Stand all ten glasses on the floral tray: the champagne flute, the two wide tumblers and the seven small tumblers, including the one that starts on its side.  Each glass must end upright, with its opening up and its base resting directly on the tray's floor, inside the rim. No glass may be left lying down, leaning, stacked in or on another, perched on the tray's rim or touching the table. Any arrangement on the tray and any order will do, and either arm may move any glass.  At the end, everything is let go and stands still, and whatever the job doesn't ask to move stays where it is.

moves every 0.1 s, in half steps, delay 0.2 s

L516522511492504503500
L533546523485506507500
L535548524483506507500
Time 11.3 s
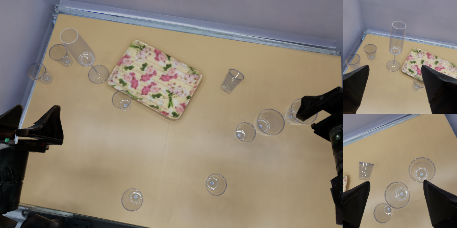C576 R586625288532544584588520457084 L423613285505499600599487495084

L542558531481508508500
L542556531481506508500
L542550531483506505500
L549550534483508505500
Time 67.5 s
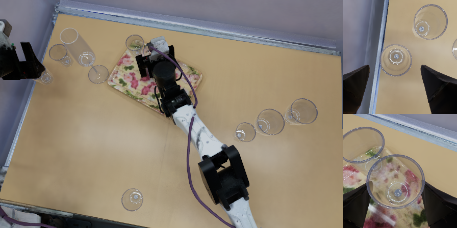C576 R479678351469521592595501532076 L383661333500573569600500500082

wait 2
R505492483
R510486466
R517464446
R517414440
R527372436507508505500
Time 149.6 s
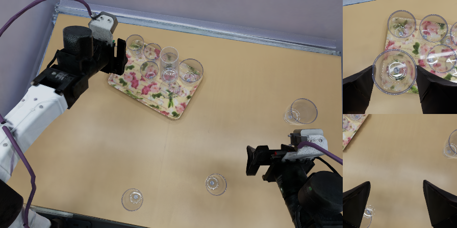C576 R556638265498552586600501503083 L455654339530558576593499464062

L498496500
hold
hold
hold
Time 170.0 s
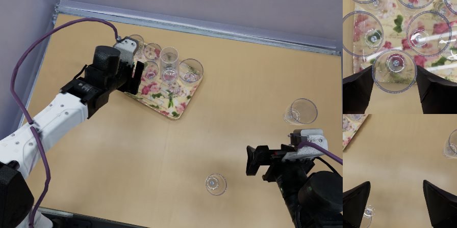C576 R556638265498552586600501503083 L463671327528571565592500460063

hold
L500498500500500500521
L500498500500500500521
L500498500500500500519
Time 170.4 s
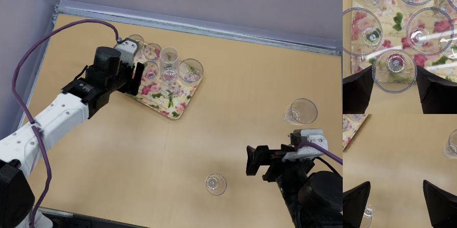C576 R556638265498552586600501503083 L463672327528572564592500460063

hold
hold
hold
hold
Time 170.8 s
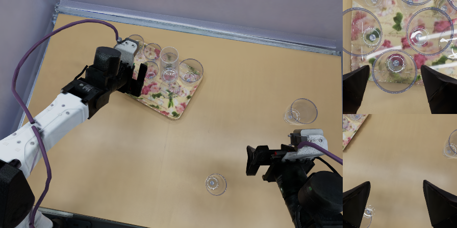C576 R556638265498552586600501503083 L463672327528572564592500460082

L499480496
L497462494
L494434487
L488406480504498499500
L472392467510492498500
L453386454515488495500
L441400446517486495500
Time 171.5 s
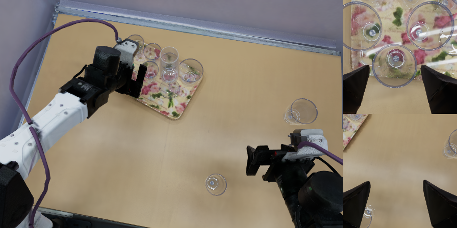C576 R556638265498552586600501503083 L462670325527574562592500460082

L428430438514482497500
L424448443512480498500
L427454446512480498500
R485514484504504499500 L428448448515480495500
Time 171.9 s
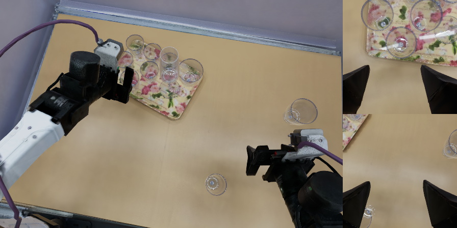C576 R556638265498552586600501503083 L456658318527569567593500462082

R468526471508510499500 L428442450517480495500
R458538461510514498500 L428442450517480495500
R455536455516522497500 L430446450517480495500
R464532460520530498500 L429454448516480497500
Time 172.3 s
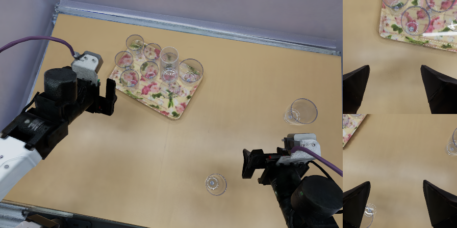C576 R552642262497552586600500503083 L444653307522566572595501470082

R468536457520536498500 L429460444514480497500
R489522474518534501500 L448470461510484498500
R493520475518536501500 L446474459510484498500
R491522473520538500500 L443480454506484499500
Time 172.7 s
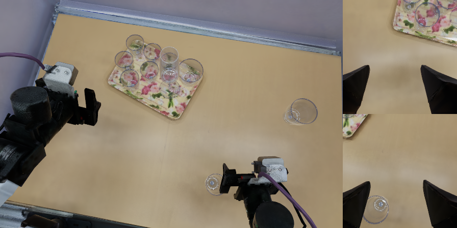C576 R541649254500548588600498501083 L434646299518559578597501476082

R479530461520536500500 L435484443506484499500
R484524468518532501500 L447480453506486499500
R502520475516536501500 L458482459504490499500
R509516482516536501500 L465494464500492500500
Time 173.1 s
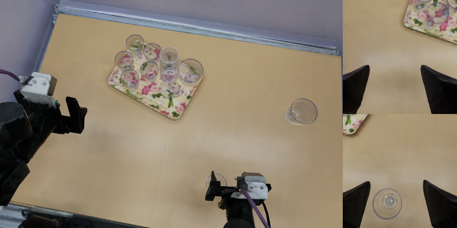C576 R534654248507542590600497494083 L426642293513555583599501483082

R505518481514530499500 L465504464498492500500
R504520479512526498500 L471502465
R511518482511524496500 L480498467500498500500
R515516483509522494500 L485498474
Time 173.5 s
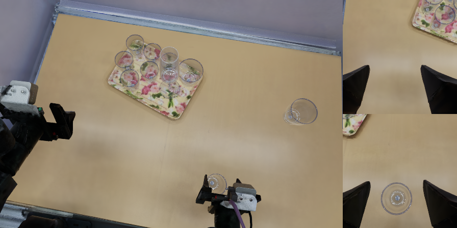C576 R531657245514538591599500484083 L420639289509552585599500489082

R517514483509518492500 L485504476498498500500
R517512483507516493500 L485506476
R515510483506516491500 L485504476
R516510485506514491500 L488504478498498500500
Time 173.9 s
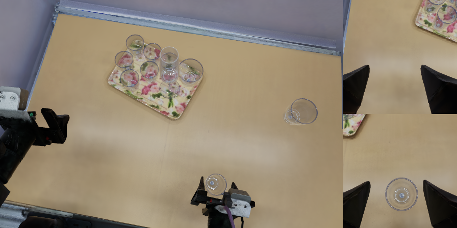C576 R529659243519536592598502479083 L417638287508550586600500491082

R517504491506514489500 L492504481
R517492495507512493500 L497506486
R518488499507510493500 L498508488
R516484499507508493500 L498508490
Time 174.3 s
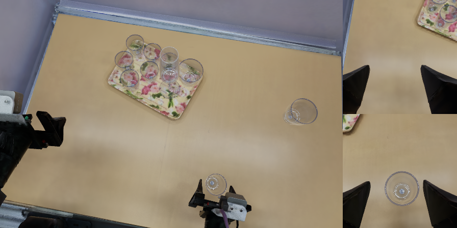C576 R528662241522536591597501476083 L416637285507550586600500492082

R514484499507506493500 L498508490
R514484499507506493500 L499506492
R512486500507506493500 L499504494
R510488500505504495500
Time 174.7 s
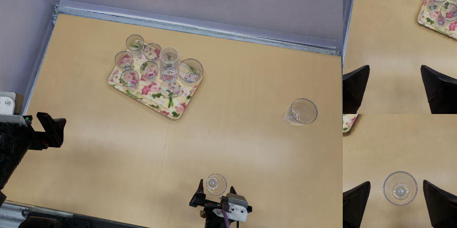C576 R529662241523535591597501475083 L416638284507551586600500492082

R506492501
R504498501
hold
hold
